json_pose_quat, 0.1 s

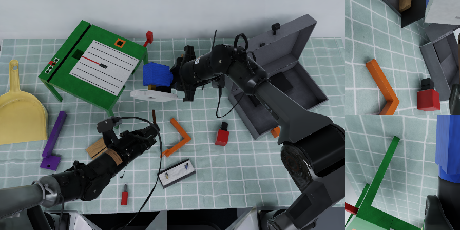R 382 -30 163, 25 50 -83, -96 2 -28, 38. L 235 27 161, 66 -63 -41, -11 -62 78, 2. Camera 0 2 847, 37 -3 -93, -1 -100 3
{"right": {"position": [0.382, -0.030, 0.163], "rotation": [0.278, -0.696, 0.657, 0.083], "gripper": 0.038}, "left": {"position": [0.235, 0.027, 0.161], "rotation": [0.423, 0.832, 0.106, 0.343], "gripper": 0.002}}

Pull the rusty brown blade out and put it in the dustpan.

{"right": {"position": [0.377, -0.032, 0.159], "rotation": [0.268, -0.708, 0.648, 0.084], "gripper": 0.000}, "left": {"position": [0.233, 0.025, 0.171], "rotation": [0.436, 0.823, 0.102, 0.349], "gripper": 0.000}}
